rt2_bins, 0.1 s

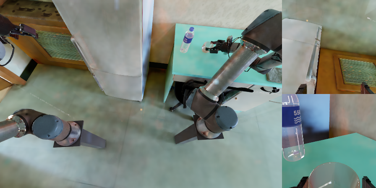R 657 -612 55, 61 67 -43, 74 -67 1, 87. L 381 504 431, 49 0 -87, 3 100 1, 87. Camera -159 -13 866, 44 -1 -90, -5 -100 -1

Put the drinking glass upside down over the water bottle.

0 128 128 128 128 128 128 118 128 128 128 128 128 128 0
